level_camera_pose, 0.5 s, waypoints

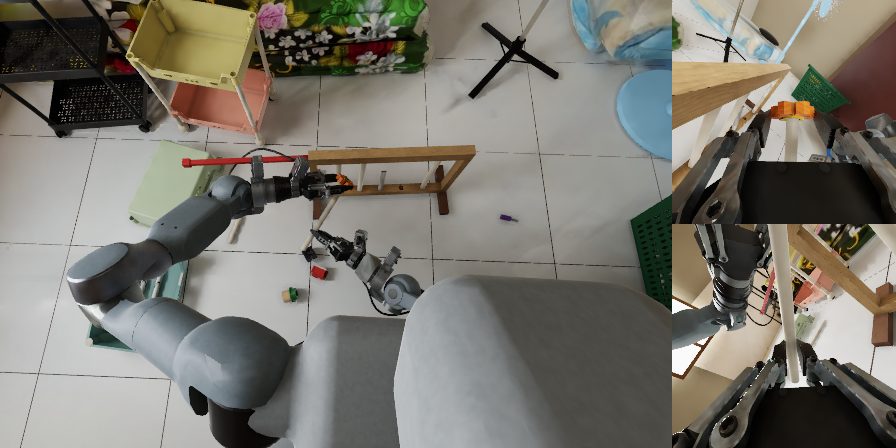R -58 998 265, -81 6 58, 37 82 44, 15. L 28 890 369, 97 16 17, 24 -62 -75, 54. Camera 1201, 0 96 28, 100 0 0
R485749316419506558537582544015 L507722342597516517524438425054

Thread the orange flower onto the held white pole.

R485750316418506558537582544000 L509721344594533507527437427012
